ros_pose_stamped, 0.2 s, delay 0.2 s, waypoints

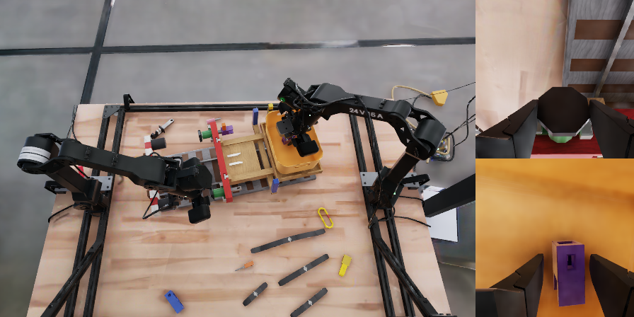R 184 -167 106, 2 28 -96, 94 33 11, 33. L 0 83 100, 11 -49 -87, 98 21 0, 38. Camera -315 -10 1017, 43 1 -90, -1 -100 -1
right_pose: {position: {x: 0.1840, y: -0.1674, z: 0.1059}, orientation: {x: -0.565, y: -0.813, z: -0.121, w: 0.075}}
right_gripper: {position: 0.0335}
left_pose: {position: {x: 0.0004, y: 0.0826, z: 0.1004}, orientation: {x: 0.605, y: 0.752, z: -0.161, w: 0.203}}
left_gripper: {position: 0.0377}

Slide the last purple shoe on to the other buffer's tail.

right_pose: {position: {x: 0.1845, y: -0.1674, z: 0.1063}, orientation: {x: -0.564, y: -0.813, z: -0.120, w: 0.076}}
right_gripper: {position: 0.0000}
left_pose: {position: {x: -0.0002, y: 0.0831, z: 0.1000}, orientation: {x: 0.605, y: 0.752, z: -0.162, w: 0.203}}
left_gripper: {position: 0.0000}
